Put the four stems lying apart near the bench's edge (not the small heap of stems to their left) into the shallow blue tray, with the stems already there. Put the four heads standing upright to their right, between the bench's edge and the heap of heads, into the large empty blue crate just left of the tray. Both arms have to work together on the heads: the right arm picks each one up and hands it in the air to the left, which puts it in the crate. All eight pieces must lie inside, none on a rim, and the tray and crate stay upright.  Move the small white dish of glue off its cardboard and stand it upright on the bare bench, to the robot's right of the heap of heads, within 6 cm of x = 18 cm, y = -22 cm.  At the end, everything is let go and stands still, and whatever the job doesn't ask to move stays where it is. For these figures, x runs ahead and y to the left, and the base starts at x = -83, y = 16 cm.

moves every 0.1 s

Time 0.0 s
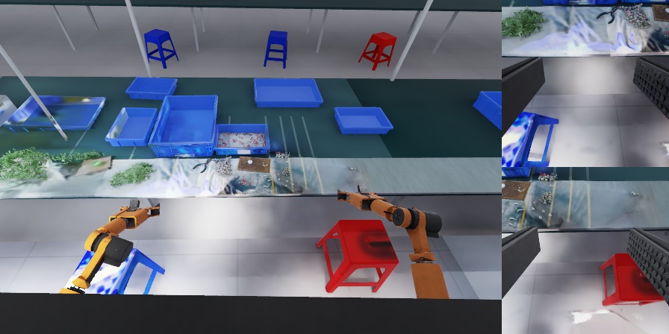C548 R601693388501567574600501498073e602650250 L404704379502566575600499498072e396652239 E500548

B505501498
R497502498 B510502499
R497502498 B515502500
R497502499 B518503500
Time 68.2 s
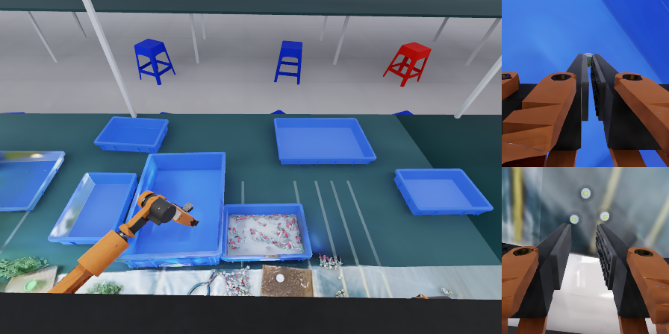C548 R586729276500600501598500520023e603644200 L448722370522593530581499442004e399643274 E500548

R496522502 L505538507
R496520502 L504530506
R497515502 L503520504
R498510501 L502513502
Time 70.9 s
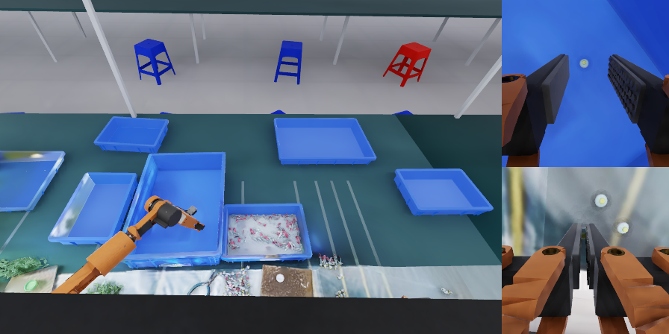C548 R582735277500600500598500520004e599645202 L450725371523592531581499442035e401643274 E500548

R491477508499500503497 L507458479
R486474512499500505497 L514454472501501500500
R479475518498499509497 L524462465503506497500
R473478522497498512497 L531470460504510494500
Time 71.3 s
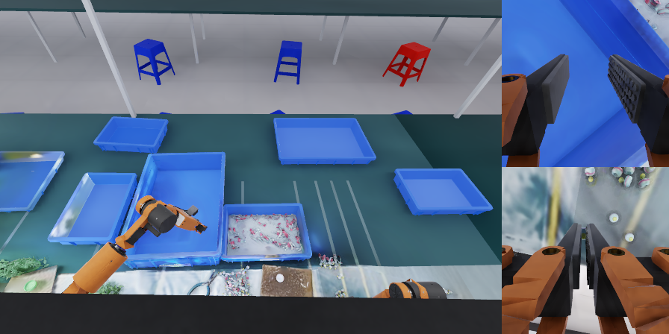C548 R575724283490599498597511520004e598647209 L458707358528590532578499437035e399647264 E500548

R470482526497498514497 L536480456504513493500
R468486528496498515497 L540488455506515492500
R467489528496498514497 L542496454506515491500
R467491529497498514497 L543500455506515491500
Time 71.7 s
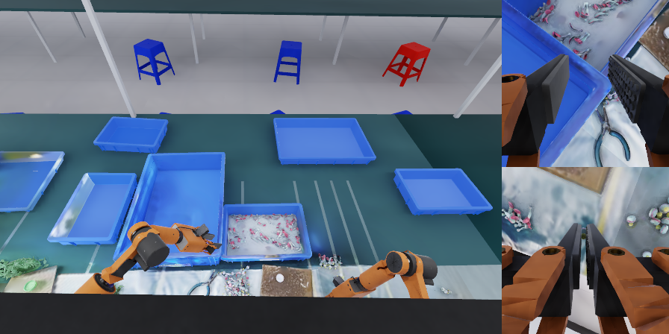C548 R561719294468595491592533522004e594650225 L475702339546583532561497421035e395650250 E500548

R467493529497498515497 L543502456506515491500
R466494528496498515497 L543503456506515491500
R465493527496498515497 L544503456506515491500
R466492528496499514497 L544503457506514491500
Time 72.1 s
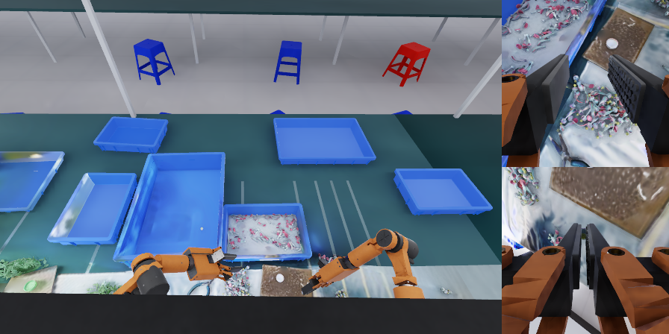C548 R547716306448584485581554522004e590650241 L494702320564572527540499408035e392650239 E500548

R467493526497499512497 L542504462504511493500
R468493523498498511497 L539505466503509495500e508502491
R474493516498499508497 L531506478502505497500
R478493513499500505497 L524506490
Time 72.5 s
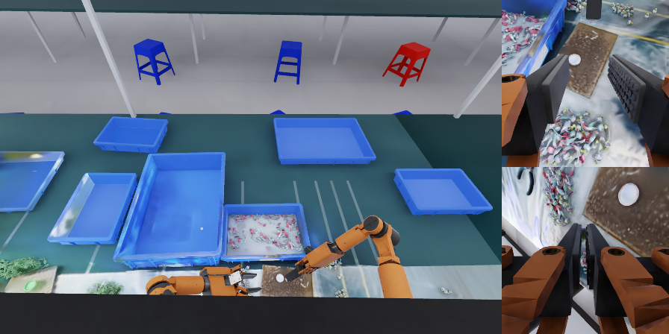C548 R534713314437576481573565522004e586648252 L509705307571567522530500405035e395651235 E500548

R481493505 L521508501
R484492498 L521511508
R486493494 L516508508
R486493492 L511505506
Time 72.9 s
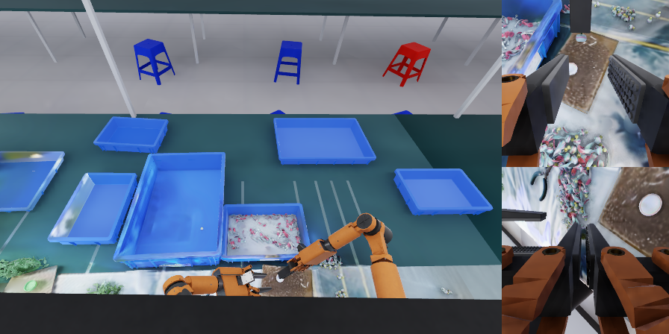C548 R528710314436575482571567521004e582648252 L517709309571567522530499405035e402652237 E500548

R488494493 L505503504500501500496
R490496495 Le507501495
R493497497 Le509501491
R495498497
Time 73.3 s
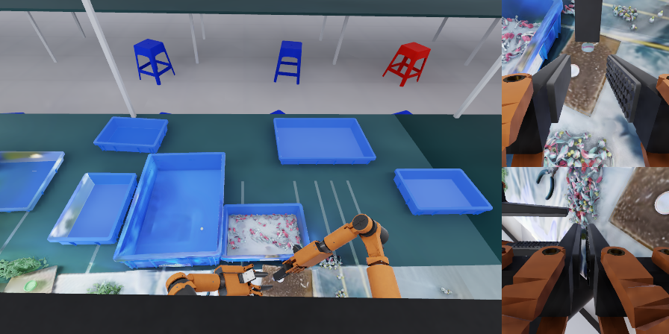C548 R524708313436575482571567522004e580648251 L518709310571567521529500404031e404652237 E500548

R497499498
hold
hold
hold
R496497499
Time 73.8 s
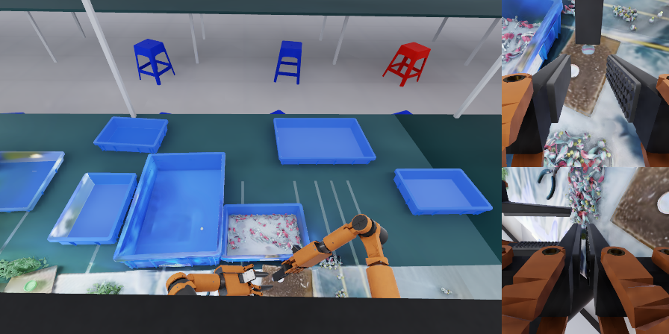C548 R523707312436575482571567521004e579648250 L518709310571567521529500404031e405652237 E500548

R492494499
R491494498
R492495497
R494497497
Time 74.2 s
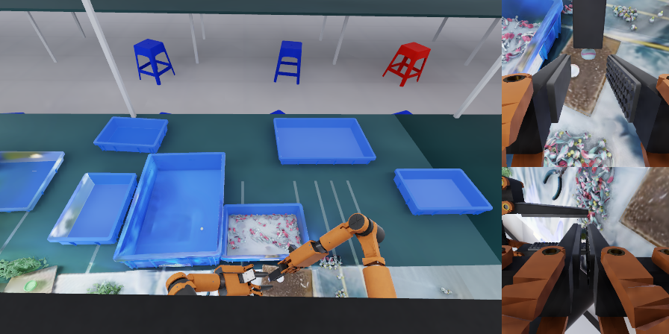C548 R520705311436575482571567521004e577648250 L518709310571567521529500404031e404652237 E500548

R495498498
R497499499
hold
hold
hold
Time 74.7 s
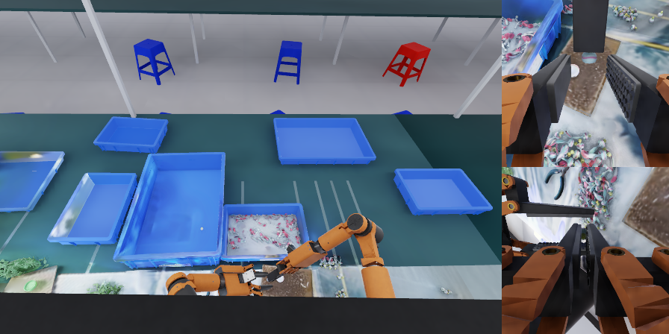C548 R519704311436575482571567522004e576648249 L518709310571567521529500404031e404652237 E500548

L500500500500500500469
L500500500500500500469
L500501500500500500482
L500500500500500500491
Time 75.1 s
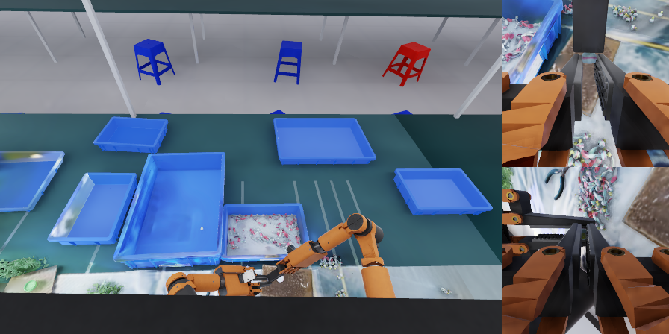C548 R519704311436575482571567521004e576648249 L518709310571567521529500404010e405652236 E500548

L500500500500500500491
L500501500500499500491
hold
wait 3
R500500500500500500521
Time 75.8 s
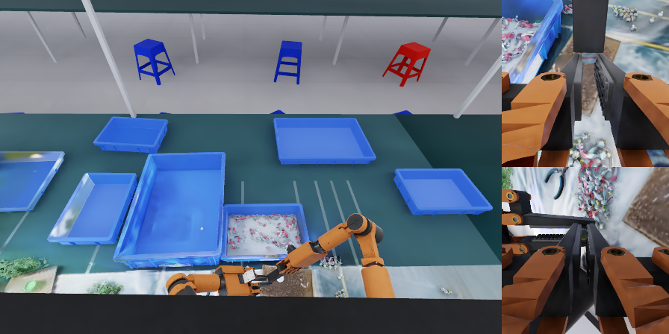C548 R519704311436575482571567521005e576648249 L518709310571567522529500404010e405652236 E500548

R500500500500500500521
R500501500500500500517
hold
hold
